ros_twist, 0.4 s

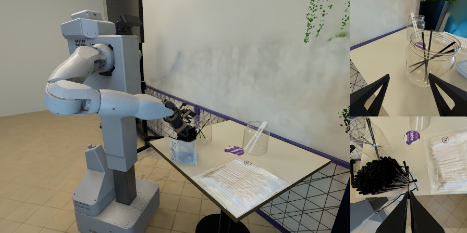R 521 -144 200, 32 51 -80, 73 -67 -13, 5. L 439 242 134, 92 -1 -39, -1 -100 0, 89. Camera 816 -1125 675, -32 88 -34, 94 34 0

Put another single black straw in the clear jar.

right_twist: {linear: {x: -0.004, y: -0.011, z: 0.057}, angular: {x: 0.00, y: 0.01, z: 0.00}}
right_gripper: {position: 0.004}
left_twist: {linear: {x: 0.000, y: 0.000, z: 0.000}, angular: {x: 0.00, y: 0.00, z: 0.00}}
left_gripper: {position: 0.089}
